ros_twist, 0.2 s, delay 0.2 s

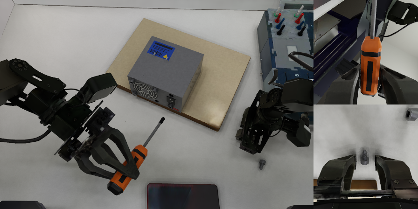R 273 -201 14, 6 16 -98, -91 41 1, 30. L 113 62 265, -51 -73 -46, 2 -54 84, 24. Camera 22 -6 677, 44 4 -89, 2 -100 -4

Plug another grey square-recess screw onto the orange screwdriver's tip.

right_twist: {linear: {x: 0.000, y: 0.000, z: 0.000}, angular: {x: 0.00, y: 0.00, z: 0.00}}
right_gripper: {position: 0.000}
left_twist: {linear: {x: 0.000, y: 0.000, z: 0.000}, angular: {x: 0.00, y: 0.00, z: 0.00}}
left_gripper: {position: 0.000}
